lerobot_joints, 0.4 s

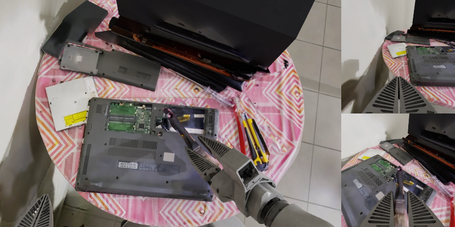R joints -51 -6 -20 -86 0 -65 24, 480 -16 77, 63 40 -67, 54 -84 0, 35. L joints 82 22 -13 -118 -11 67 -21, 385 340 86, 80 -12 -59, -15 -99 -1, 0. Base. Camera 382 107 770, 26 -10 -96, -10 -99 7
{"right_j1.pos": -51.0, "right_j2.pos": -6.1, "right_j3.pos": -20.3, "right_j4.pos": -85.6, "right_j5.pos": 0.4, "right_j6.pos": -65.0, "right_j7.pos": 23.7, "right_grip.pos": 29, "left_j1.pos": 82.2, "left_j2.pos": 22.4, "left_j3.pos": -12.6, "left_j4.pos": -117.5, "left_j5.pos": -10.7, "left_j6.pos": 67.2, "left_j7.pos": -20.6, "left_grip.pos": 0, "forward.pos": 0.0, "left.pos": 0.0, "turn_left.pos": 0.0}

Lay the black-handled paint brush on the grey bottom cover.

{"right_j1.pos": -49.3, "right_j2.pos": 9.8, "right_j3.pos": -22.1, "right_j4.pos": -76.9, "right_j5.pos": -2.0, "right_j6.pos": -64.5, "right_j7.pos": 10.7, "right_grip.pos": 0, "left_j1.pos": 82.2, "left_j2.pos": 22.4, "left_j3.pos": -12.6, "left_j4.pos": -117.5, "left_j5.pos": -10.7, "left_j6.pos": 67.2, "left_j7.pos": -20.6, "left_grip.pos": 0, "forward.pos": 0.0, "left.pos": 0.1, "turn_left.pos": 0.0}
